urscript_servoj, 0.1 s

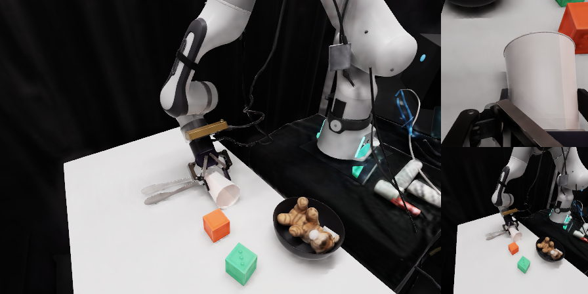R joints -28 37 -3 -121 48 118 20, 439 -94 43, 0 74 -67, 100 -1 0, 72. Camera 690 363 556, -41 -71 -57, -86 51 -3
servoj([-0.4894, 0.6395, -0.0437, -2.1092, 0.8414, 2.0519, 0.3577])
rq_move(34)

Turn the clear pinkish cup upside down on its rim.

servoj([-0.4646, 0.5905, -0.0493, -2.1501, 0.8337, 2.0939, 0.3809])
rq_move(158)
